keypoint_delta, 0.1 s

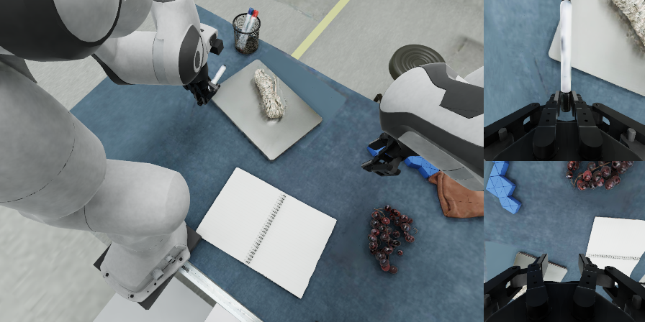R 274 592 280, -25 96 12, -43 0 -90, 46. L -114 703 512, 6 100 3, 88 -4 -47, 15. Camera 802, -1 91 41, 100 1 0

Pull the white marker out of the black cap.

L526487476495500499526500493
